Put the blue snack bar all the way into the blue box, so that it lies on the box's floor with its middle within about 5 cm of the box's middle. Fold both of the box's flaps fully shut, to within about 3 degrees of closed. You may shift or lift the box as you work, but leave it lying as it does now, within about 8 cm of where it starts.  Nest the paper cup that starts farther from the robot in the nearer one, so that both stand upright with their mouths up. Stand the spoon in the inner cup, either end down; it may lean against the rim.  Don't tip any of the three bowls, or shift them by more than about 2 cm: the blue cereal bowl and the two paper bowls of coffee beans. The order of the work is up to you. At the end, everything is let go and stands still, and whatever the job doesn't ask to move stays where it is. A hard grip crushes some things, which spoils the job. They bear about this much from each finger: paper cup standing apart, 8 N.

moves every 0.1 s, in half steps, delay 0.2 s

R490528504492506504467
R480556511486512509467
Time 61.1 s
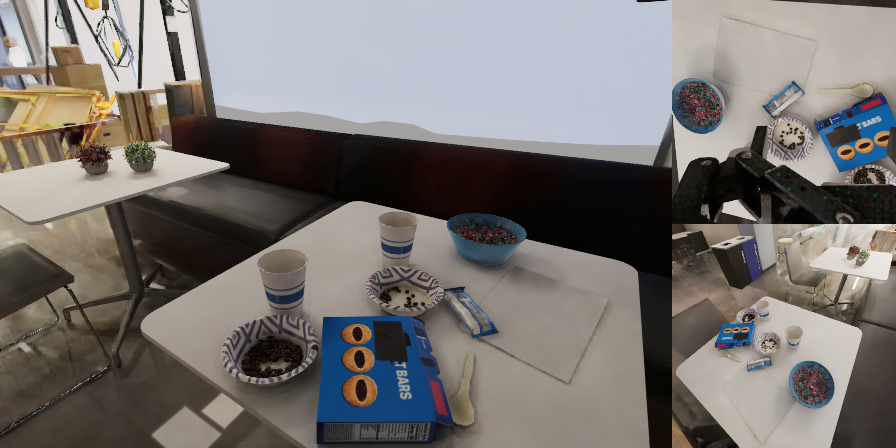C525 R567493342512597521450524417087e669436285

R473580515481518513469
R469596521477522515480
R467600523475526517490
R467596523475526517500
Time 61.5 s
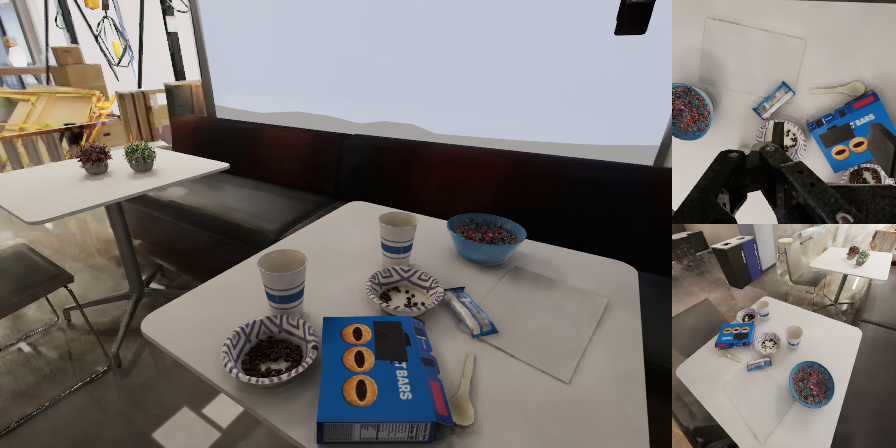C525 R564501343509599513444516418055e667435287

R467594521477526517500
R467592519477526517500
R467592519477526517500
R469592519477526517500
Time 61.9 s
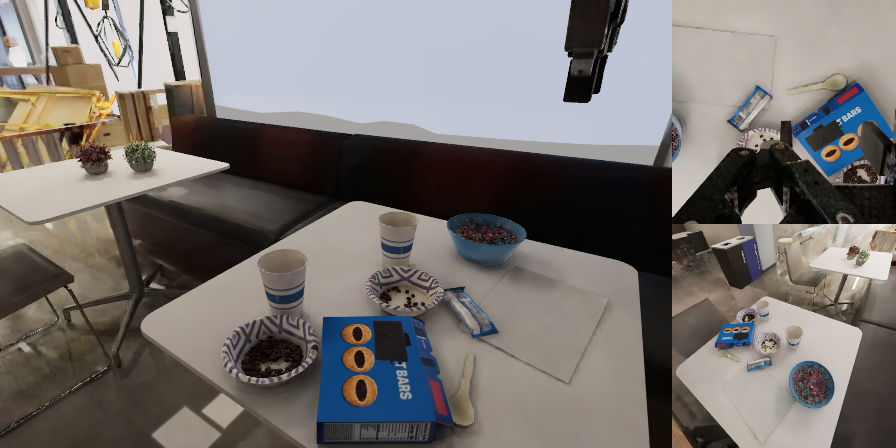C525 R560514346503600501436503423054e663433290

R469594521477526517500
R469592521477524515500
R469592521477524515500
R467592523477522517500
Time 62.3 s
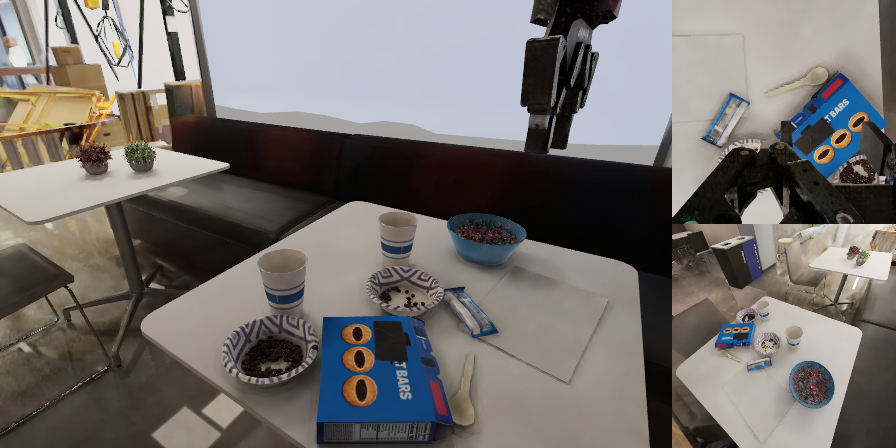C525 R555528348495599489427488432054e657430296

R467592523477522517500
R467594523477520517500
R465594524477520517500
R465594524477520517500
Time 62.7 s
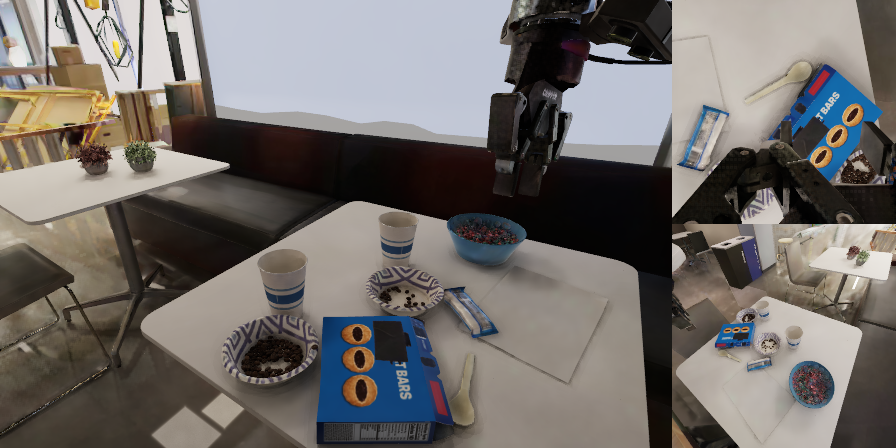C525 R551541351485596478421475444054e649428303

R463596522479520515500
R463596522479520515500
R463596522479520515500
R459594526479520515500
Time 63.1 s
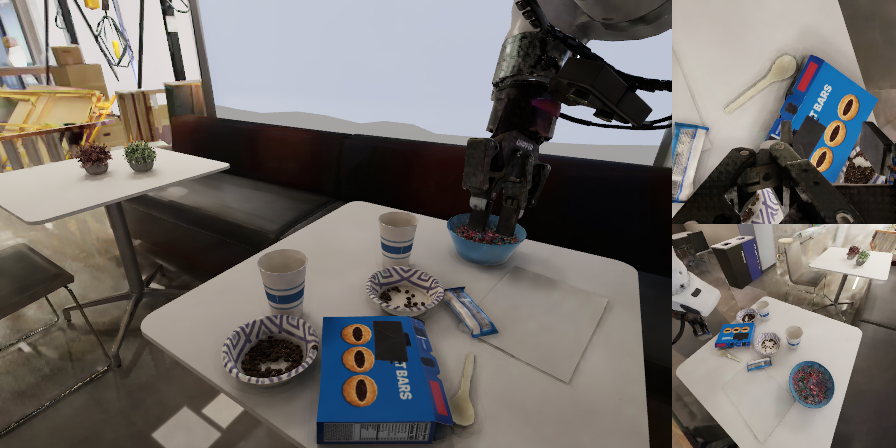C525 R546555353474591468418462457054e639428312

R457594530479520515500
R455594534481520515500
R455596534481520515500
R456598536481520515500
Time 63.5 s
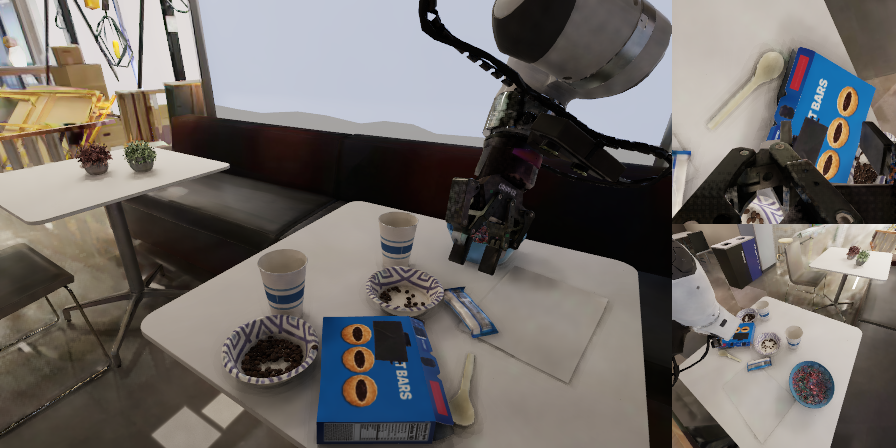C525 R542568355463584461418451472054e626430321

R459592534481520513500
R467570529484514511500
R471556525484512511500
R471544523487510513500
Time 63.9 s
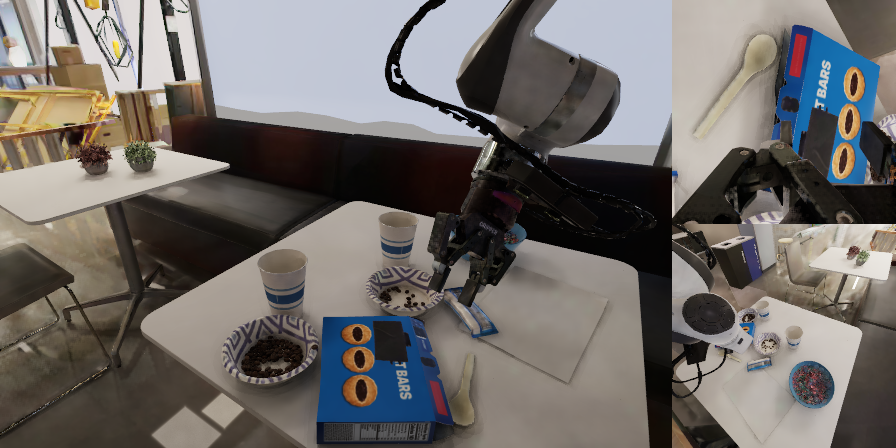C525 R537582358454578457418444485054e613436331

R473536519489510513500
R477530517488508511500
R479526513490506510500
R480520511492506508500
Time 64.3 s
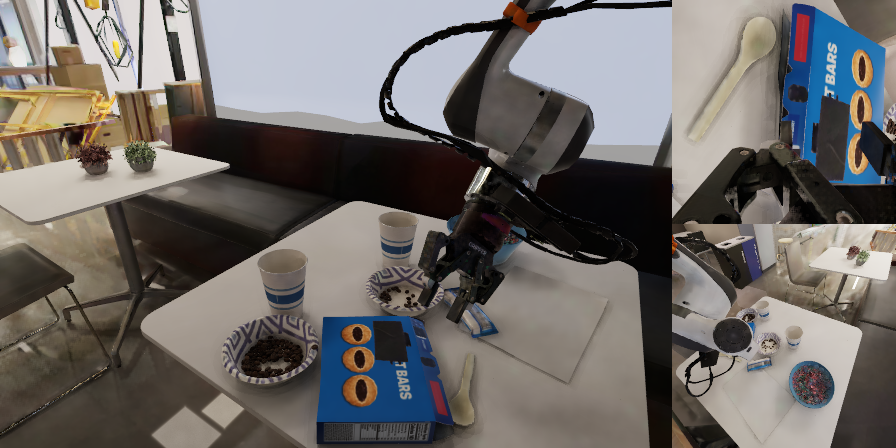C525 R535589360449574455420441493054e605442337

R480518511492506508500
R482514509494506508500
R484514509494506508500
R486512509494504508500
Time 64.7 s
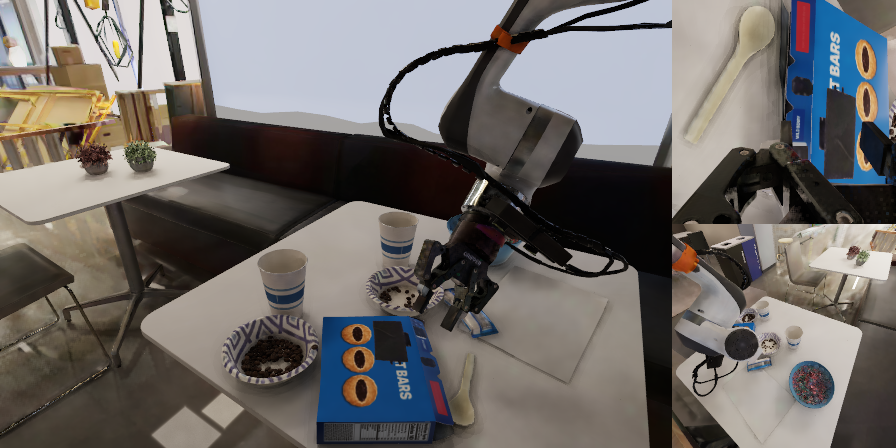C525 R533593361446571454421439498054e602445341

R488508507494502506500
R490502506496502506500
R490498506498502506500
R490494504498502506500
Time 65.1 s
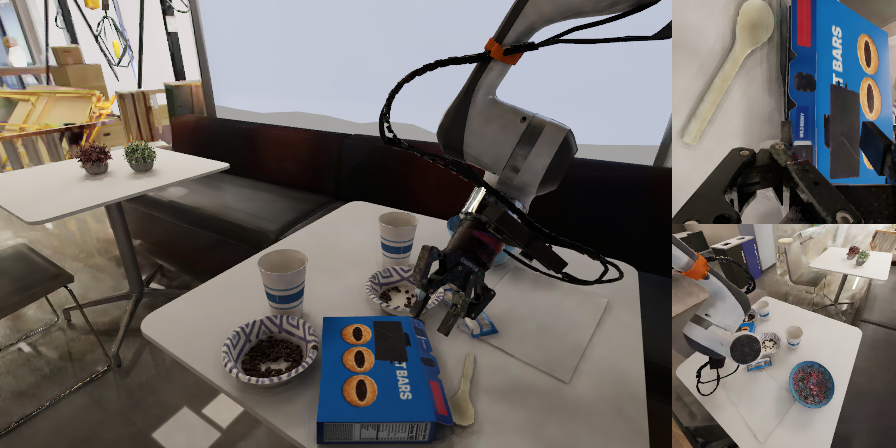C525 R532596362445569454422438500054e601448343

R492494504
R492494504
R494494504
R498498502
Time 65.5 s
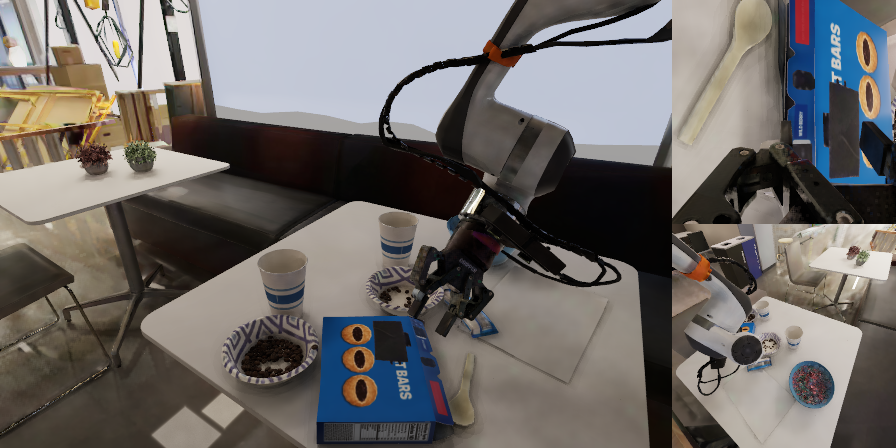C525 R532596362444569454422437501054e600448343

hold
hold
hold
hold
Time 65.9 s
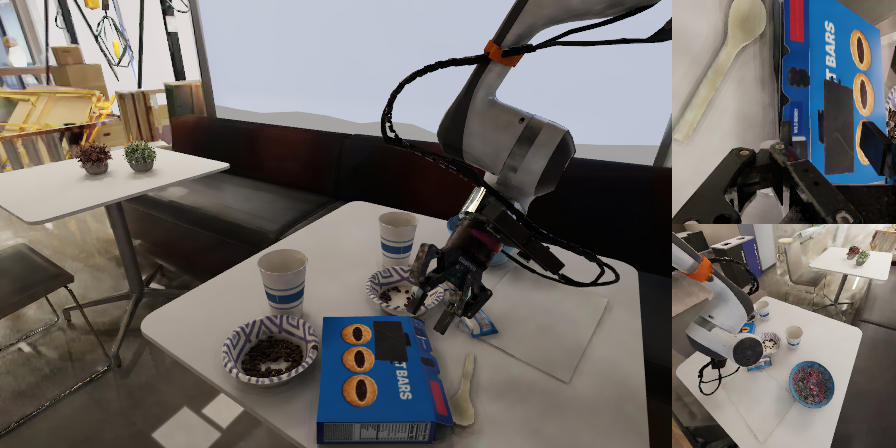C525 R531595363442567454423436502054e601448344

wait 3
R500516504
R502530506500498500500
R502530506
R502536506
R500534504
R498526504
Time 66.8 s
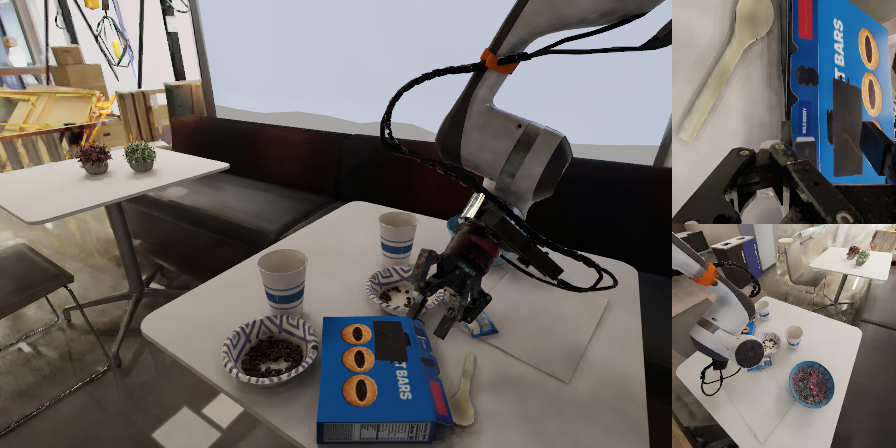C525 R532599363443568453423436501054e599450346

R490518502500500500493
R484512503500500500493
R482506503500500500495
R484510503
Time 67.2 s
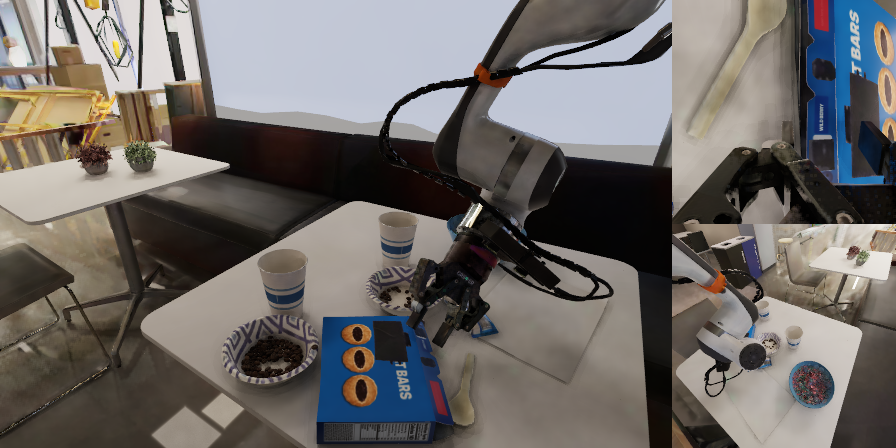C525 R531602363443567453423436501050e597453347

R490512502
R496516502
R498516502
R500514502
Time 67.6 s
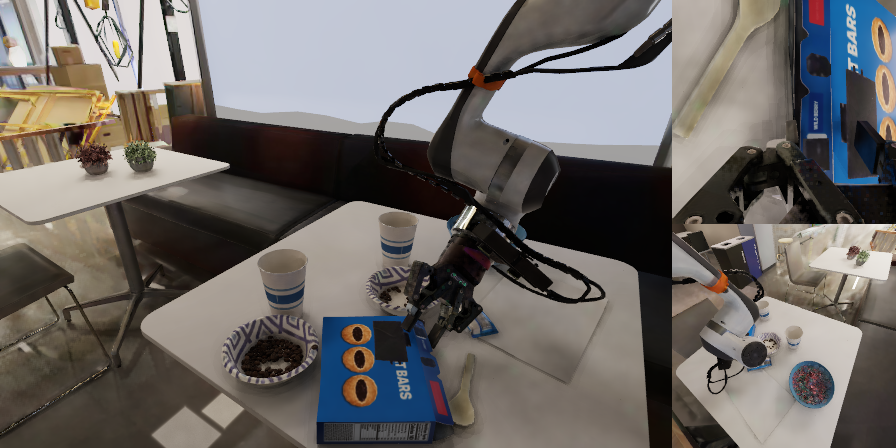C525 R529603363443567453424435501047e596454348

R502512502
R502508502
R502506502
R502504502
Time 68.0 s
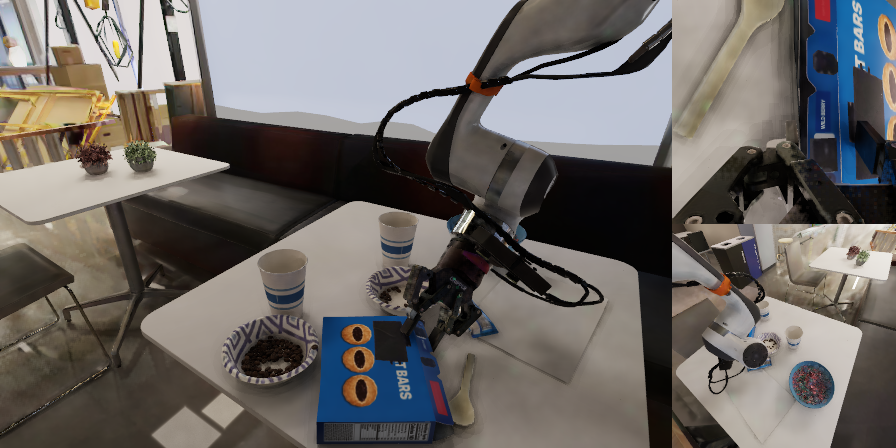C525 R529605363443567453423436501047e595455349

R502502502
R502502502
R502502502
R502502502
R502502502
R502502502
R500502502
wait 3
R498498502502500494489
R496496500502500490489
R498494500501500482492
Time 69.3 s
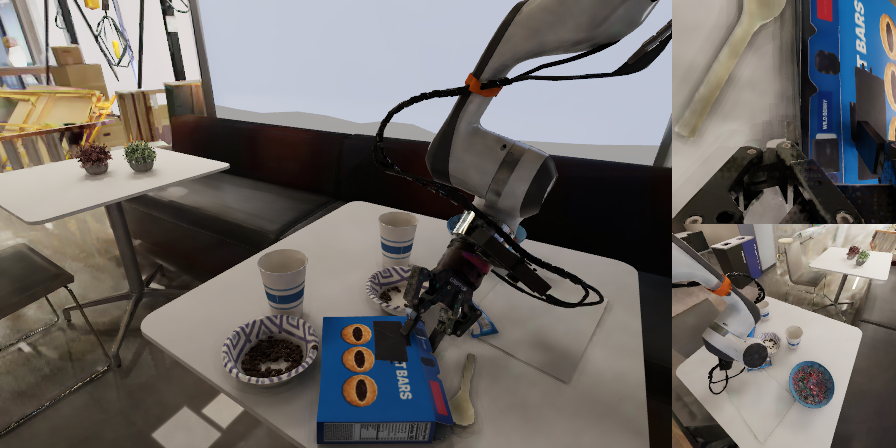C525 R529605363443567453424436501046e595455349

R506500498499500470500
R508500496498500464500
R510498496500500460500
R506496496500500460494
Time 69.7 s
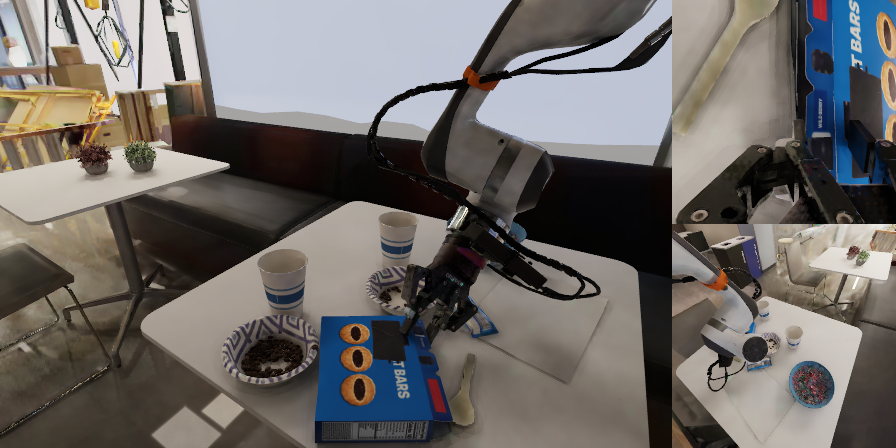C525 R528604364446570453420440502037e595454347

R504494496500500460494
R502494496500500460490
R502496494500500460495
R500496494500500460490
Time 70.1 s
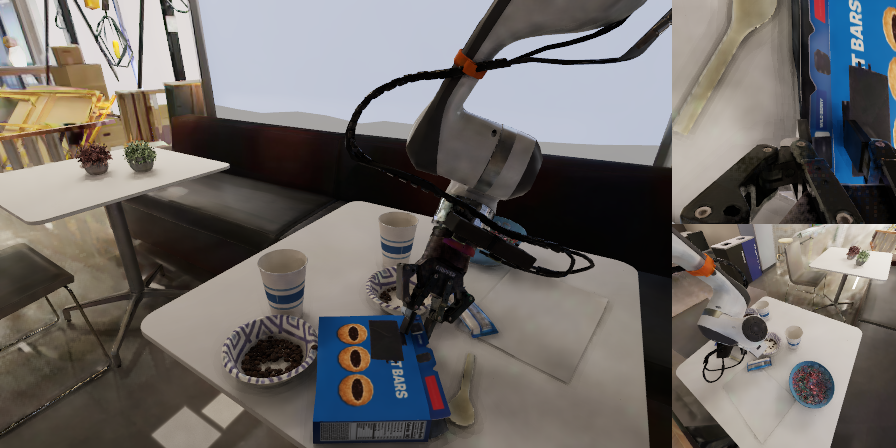C525 R528602364459578453411454502031e594453343

R500498494500500458494
R502498494500500458500
R506500494498498460500
R508500494496498460500
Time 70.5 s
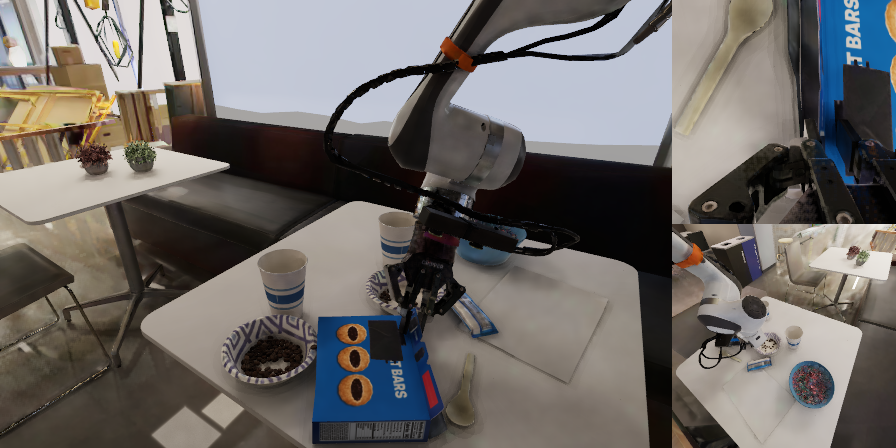C525 R527601364472584454405470502020e592453340

R508500494496500460500
R510496494496500464500
R510490494497500470500
R516464493497498478507
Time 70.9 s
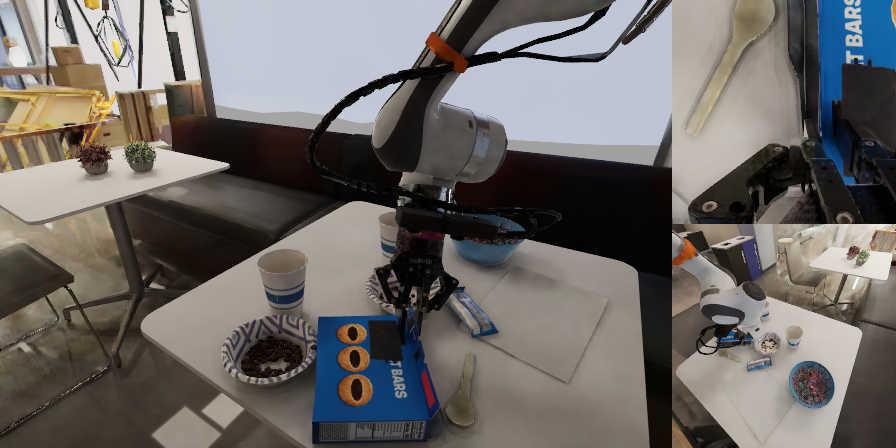C525 R526601364486588454401485502020e589454337

R520436493495498484507
R520440493495498488505
R520448491496500490500
R521462487498500490500
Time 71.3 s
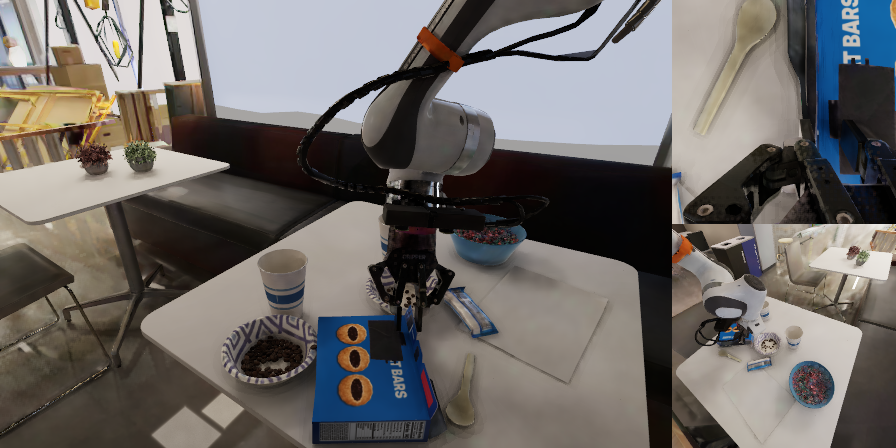C525 R526598364493589454400493502027e588454336

R523474485498500490500
R523480483498498490500
R523480481496498490500
R519480485498498492500
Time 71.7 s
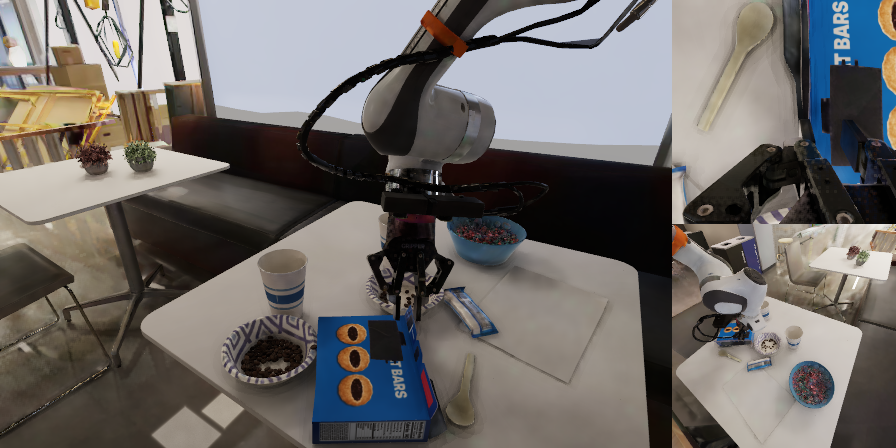C525 R526595365493588454400493502027e590452335

R514484489
R508490494
R506496496
R502500500
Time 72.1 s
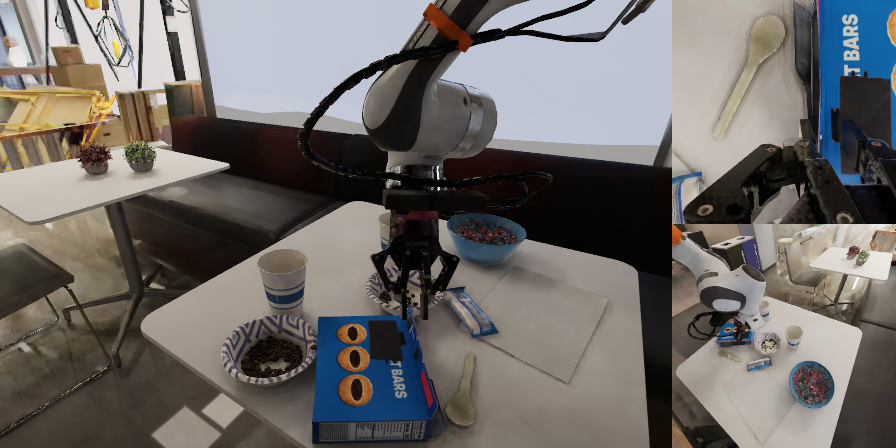C525 R528593363497588453400497501027e590451334

hold
R498504502
R498502502
R498502502
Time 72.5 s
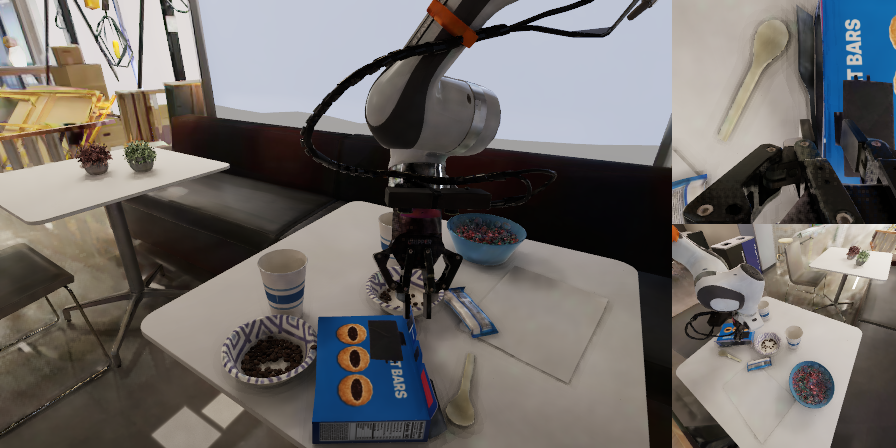C525 R529592363497588453400497501027e591450334

R498502502
R498502502
R498502502
R498502502
R498502502
R525504515510496502540
R553506528522492501540
R563504531526492503540
R577500531530490505534
R583494528532488505525
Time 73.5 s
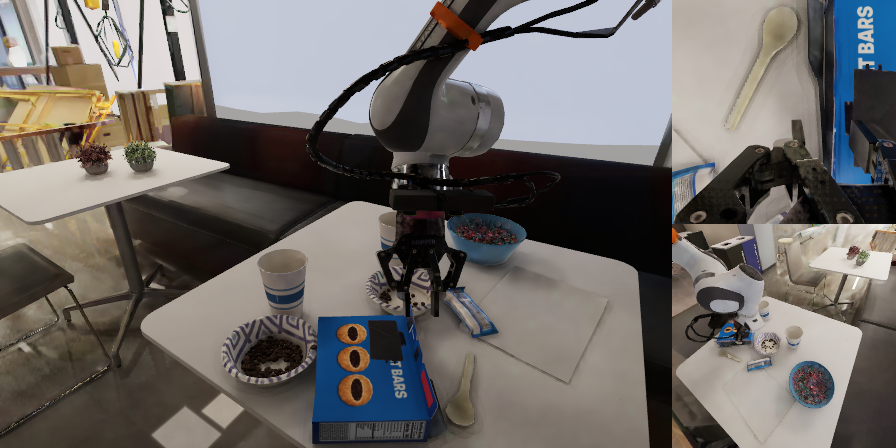C525 R532594366499590457400498499044e592449333

R577490525530488505516
R581490525530486505507
R585490526532486507500
R575492523530488505500
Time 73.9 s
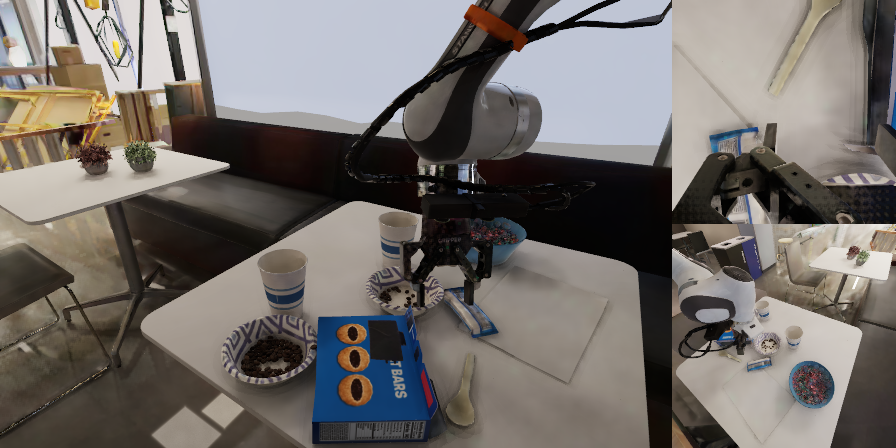C525 R544595372500596473400499494074e597445330

R575504523532486505500
R571516523538484506500
R555538518538482506500
R540550508536484504500
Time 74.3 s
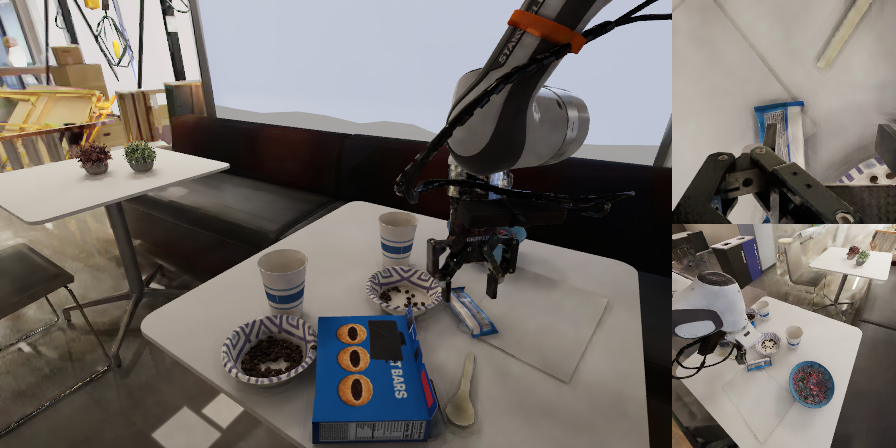C525 R554596376501599486401499489074e601441328

R522552503530486503500
R510548506524490501500
R504546508516494501500
R500540510510496502500
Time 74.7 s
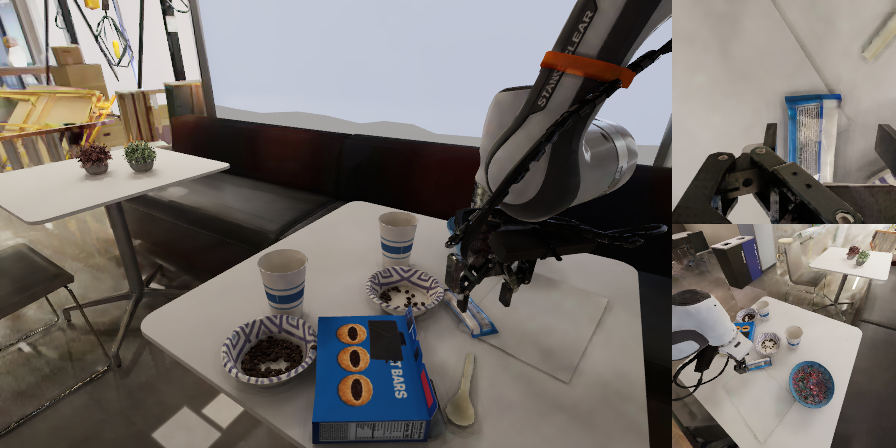C525 R560601377499600503402500482074e599442328

R500536510
R501530514
R499524516
R497524516
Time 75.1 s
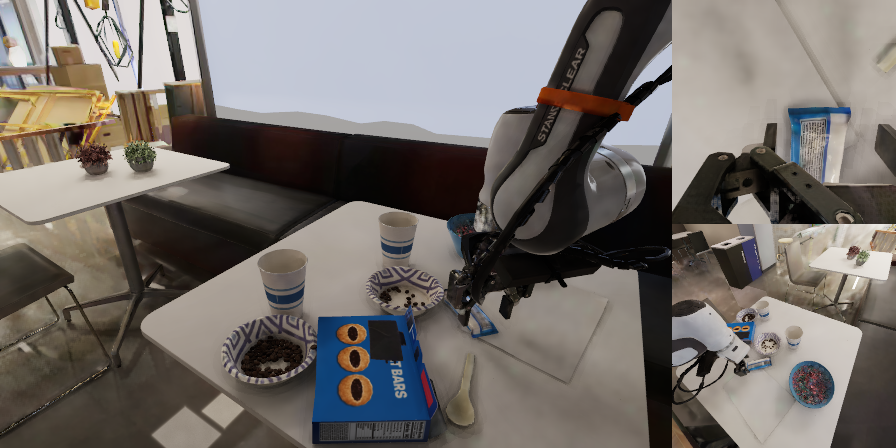C525 R561607376499600507402501479074e595445329

R495524516
R495524514
R495520514
R495518514
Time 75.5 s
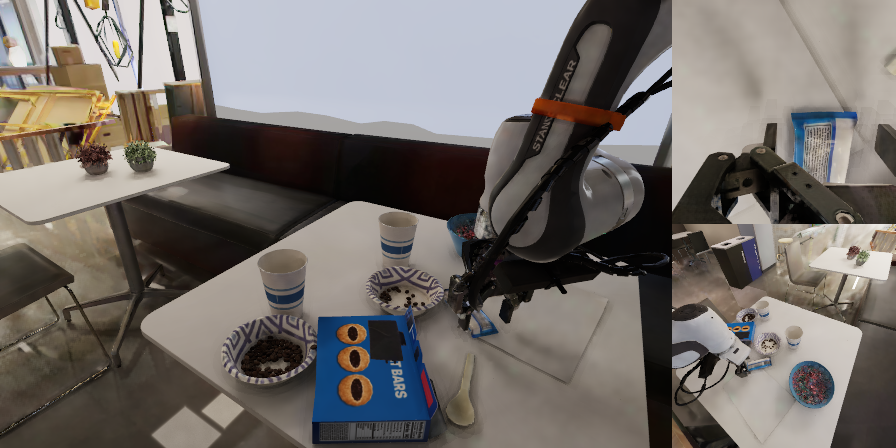C525 R561609377499600507402501479074e593447330

R495514514
R495512514
R497510512
R497510512
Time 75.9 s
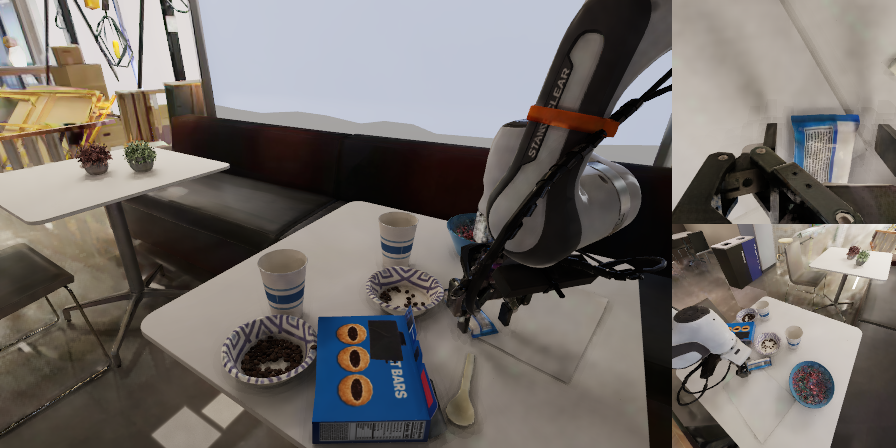C525 R561610377499600508402501479074e593448331

R497508512
R497508512
R497508512
R498506508
R498504504
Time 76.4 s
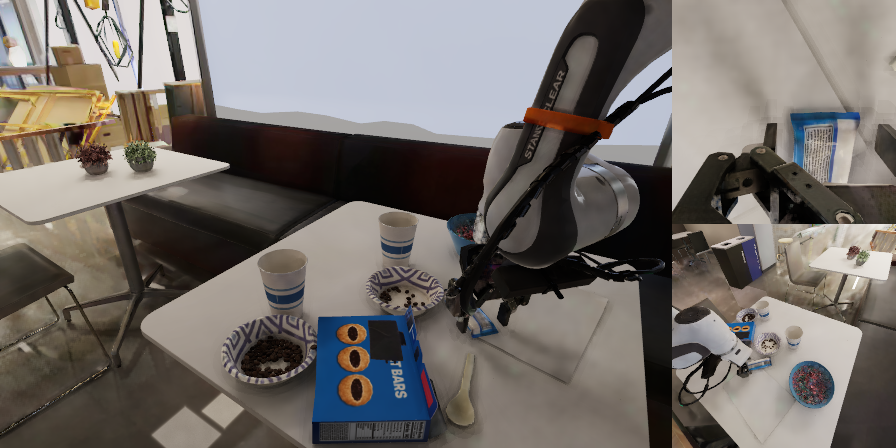C525 R561611378498600508402500479074e592449332

hold
hold
hold
hold
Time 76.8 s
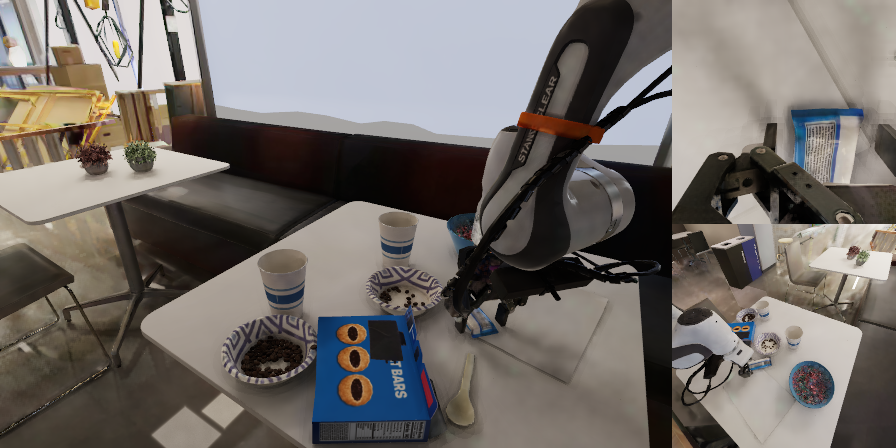C525 R560612379498600509402500479074e591450333

hold
R500496500498500500490
R500496500498500500490
R500496500498500500460
R502496498498500500460
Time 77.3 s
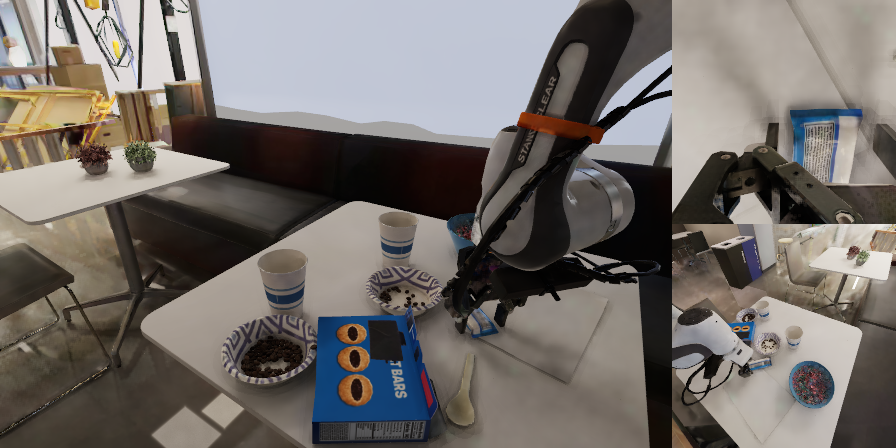C525 R560612379498600509402500479064e591450333

R502496498498500500460
R502496498498500500460
R502496498498500500460
R502496496498500500460
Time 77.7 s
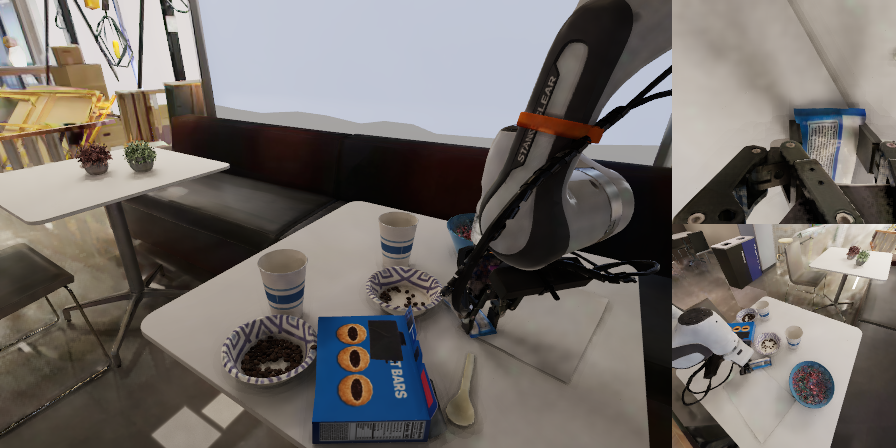C525 R560612379498600509402500479043e591450333

R500496496498500500460
R500496496
R500496496
hold
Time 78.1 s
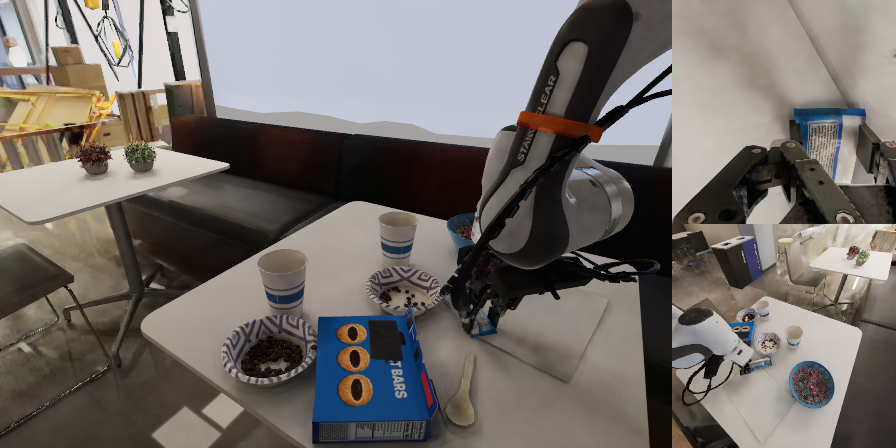C525 R560612379498600508402500479042e592450333

hold
R502492500
R502486500
R512460499500498498490
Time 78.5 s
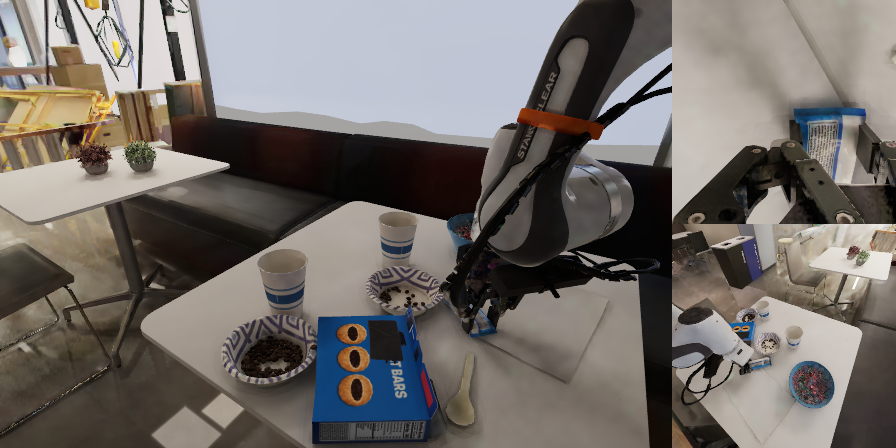C525 R560611379498600508402500479042e592449333

R520434497502494498490
R516426493500480496490
R507426486496466496490
R501434482494456494490
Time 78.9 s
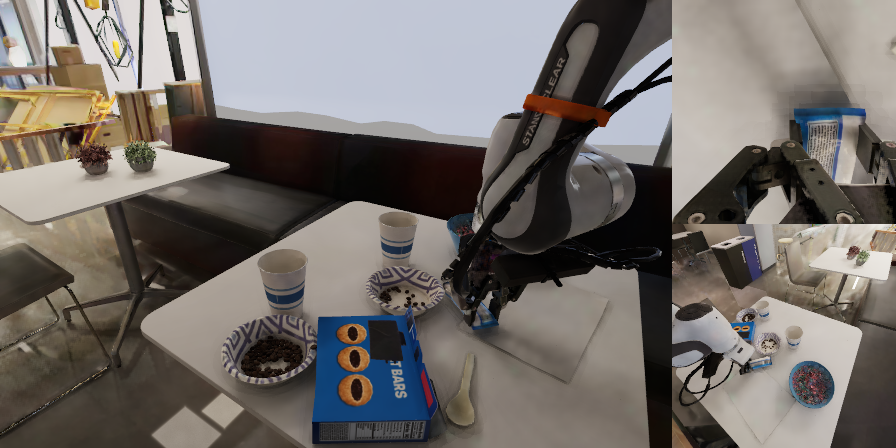C525 R561607380499600507403500477042e595446331

R499440488494452494490
R500446492496450494490
R498448494496448494490
R498448494496446494490
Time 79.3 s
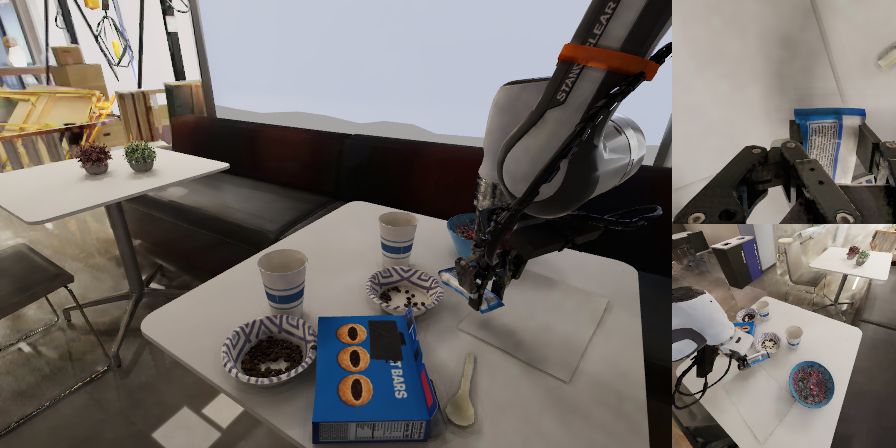C525 R561596379500600503411501455042e604439327

R496448494496446494490
R492446496496446494490
R490446498496448494490
R488446501496448494490
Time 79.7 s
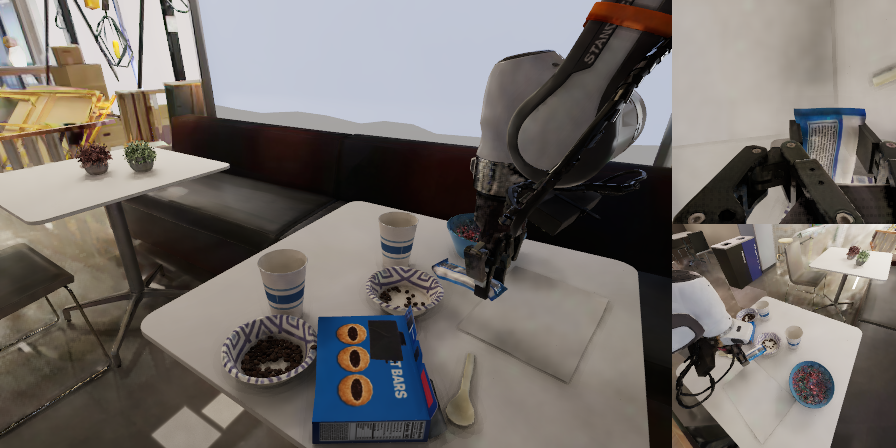C525 R561590377502600500424502435042e610436325

R486446503496448494490
R486448505496446494490
R488448507496446494490
R488450509498446492490
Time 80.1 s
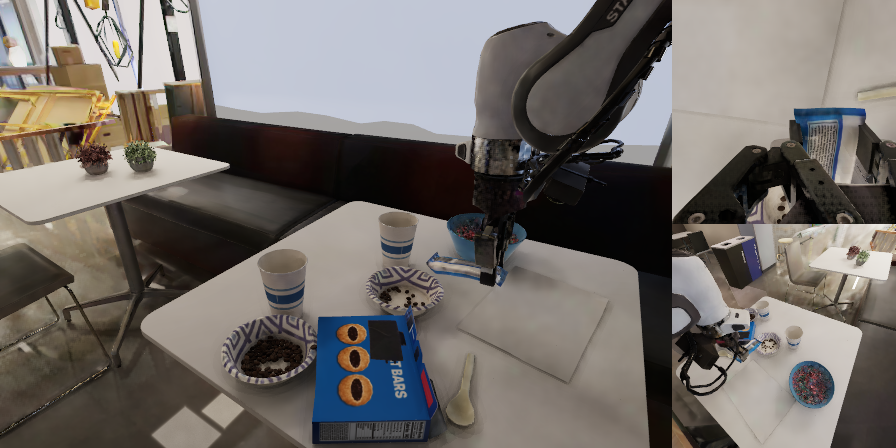C525 R561583376505600497444500417042e617433324

R488450511498448492490
R488450511498448492490
R486448509498448494490
R484452507498446494490
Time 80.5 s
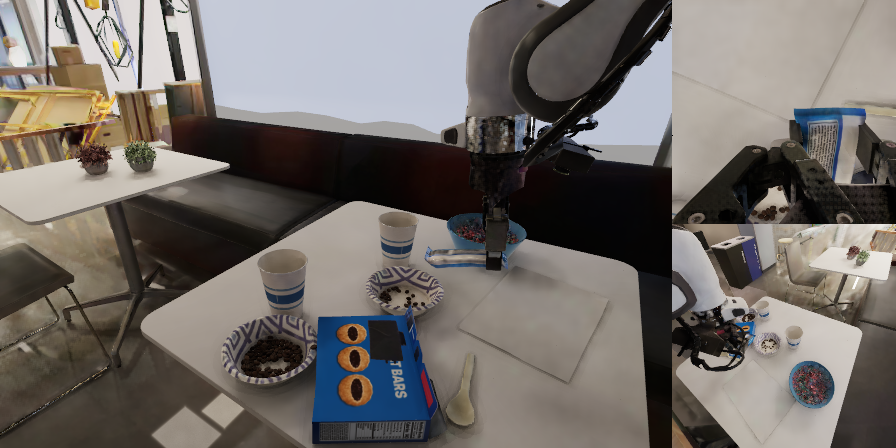C525 R560575376510599495469498405042e622431323

R484454507498446494490
R484466507498446494490
R484478507498448492490
R484498509498448492490
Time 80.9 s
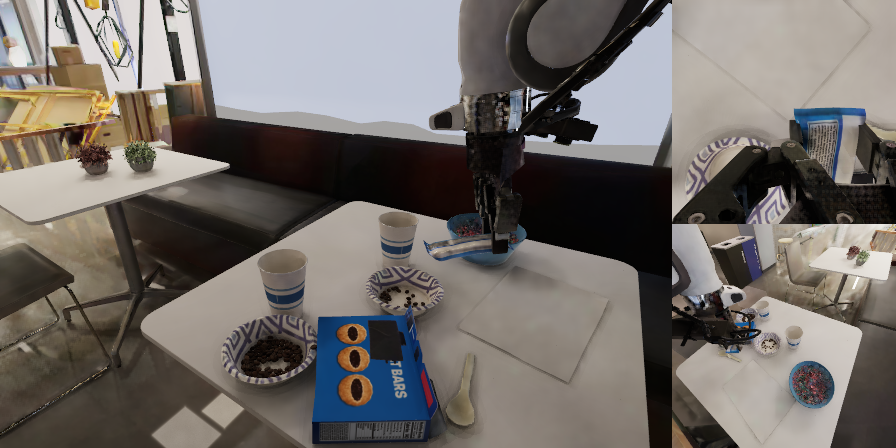C525 R559568376514599494495495400042e625430322

R484514509498446492490
R484534511500458492490
R483554513502468494490
R483576515504482494490
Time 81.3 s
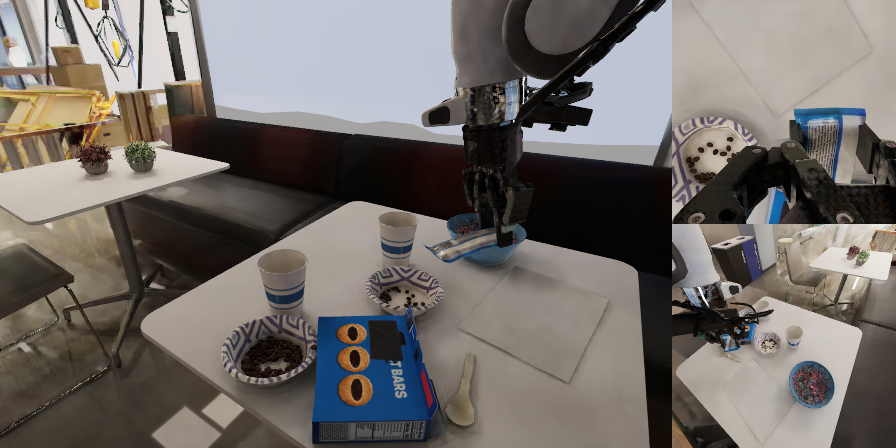C525 R559566375517598494521491403042e625430322

R479594519506490496490
R477610519506496498490
R477616517
R477610517
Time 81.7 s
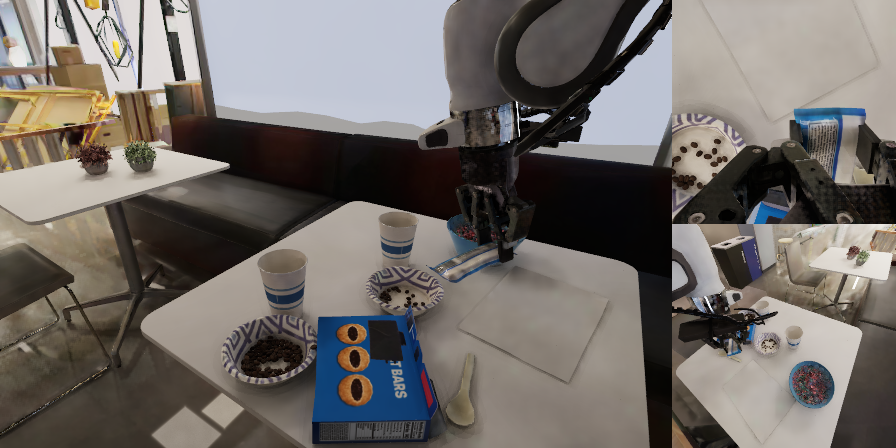C525 R560574375520598495530489405042e619432323

R479598517
R477584517
R477570517
R475560517
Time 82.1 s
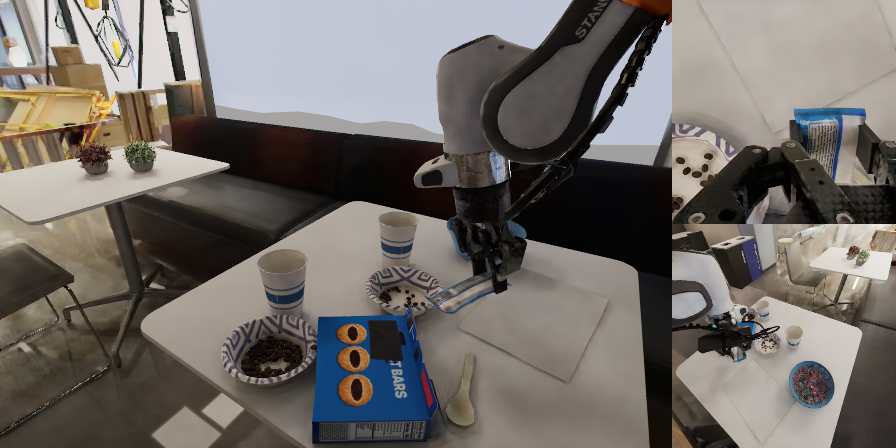C525 R560587375521598495530489405042e608437326

R477552515
R477546515
R479542513
R479540513
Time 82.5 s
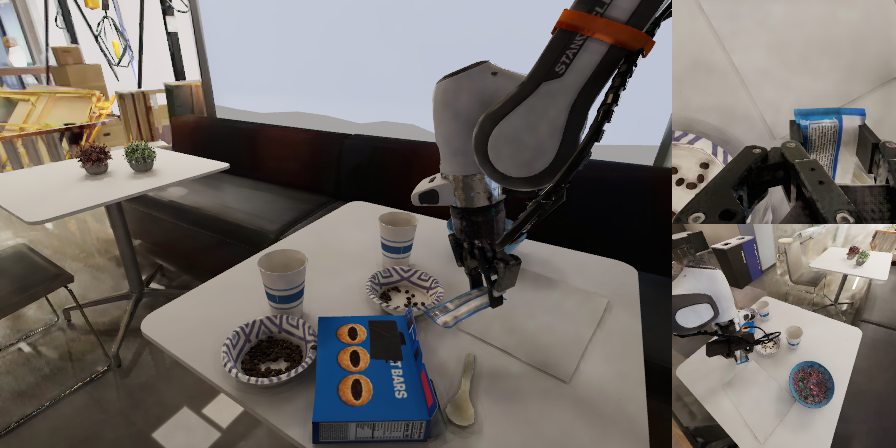C525 R560593375522598495530489405042e603440327

R479540513
R479540513
R481536513
R481530513
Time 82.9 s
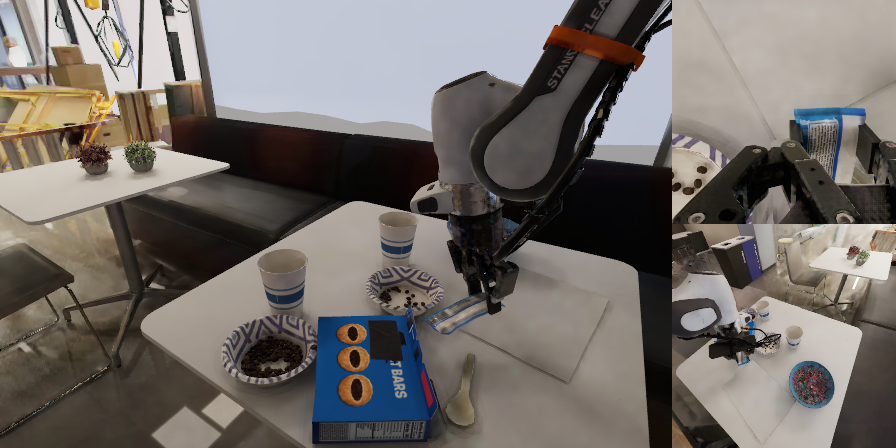C525 R559596375522598495530489405042e601441328

R481524513
R481522513
R481520513
R480520511
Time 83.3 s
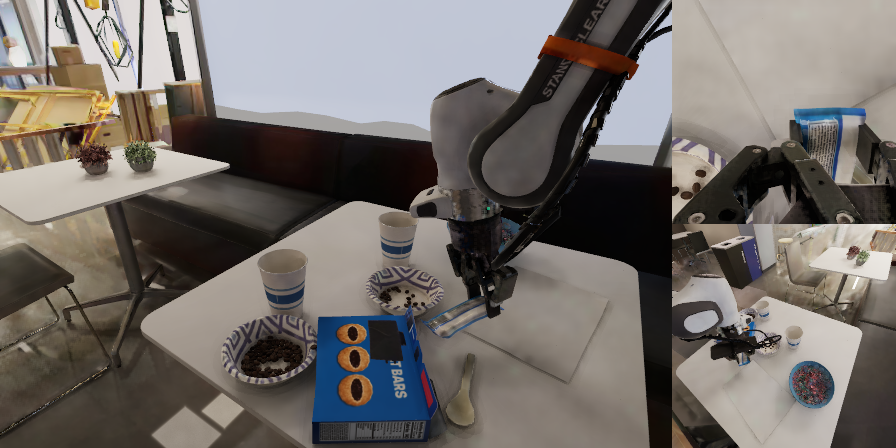C525 R559598375522597495530489405042e599442329

R484520509
R490516506
R494508504
R498502502
